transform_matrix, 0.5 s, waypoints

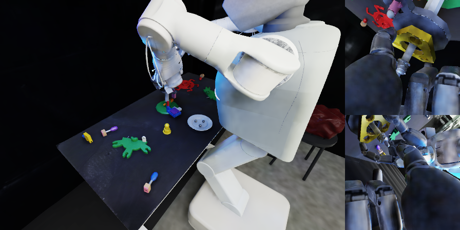R 521 -56 273, -25 53 -81, -94 -34 6, 42, tips -51 -68 202, -48 -121 203, -26 -75 100, -5 -78 93, 13 -85 83. L 508 19 170, 14 -49 -86, 97 25 2, 72, tips -53 57 199, -55 143 199, -25 77 99, -4 79 94, 15 84 84. Camera -80 660 622, 51 -60 -62, -77 -64 0
right matrix: 0.238 -0.940 -0.246 0.521 -0.775 -0.336 0.535 -0.056 -0.585 0.063 -0.809 0.273; gripper: 0.042; thumb: -0.051 -0.068 0.202; index: -0.048 -0.121 0.203; middle: -0.026 -0.075 0.100; ring: -0.005 -0.078 0.093; little: 0.013 -0.085 0.083
left matrix: -0.206 0.968 0.143 0.508 0.838 0.249 -0.486 0.019 -0.506 0.019 -0.862 0.170; gripper: 0.072; thumb: -0.053 0.057 0.199; index: -0.055 0.143 0.199; middle: -0.025 0.077 0.099; ring: -0.004 0.079 0.094; little: 0.015 0.084 0.084

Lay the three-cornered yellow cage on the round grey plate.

right matrix: 0.237 -0.940 -0.246 0.521 -0.776 -0.335 0.534 -0.056 -0.585 0.064 -0.809 0.273; gripper: 0.045; thumb: -0.051 -0.069 0.202; middle: -0.026 -0.076 0.100
left matrix: -0.205 0.968 0.142 0.508 0.837 0.249 -0.487 0.019 -0.507 0.019 -0.862 0.162; gripper: 0.029; thumb: -0.053 0.056 0.199
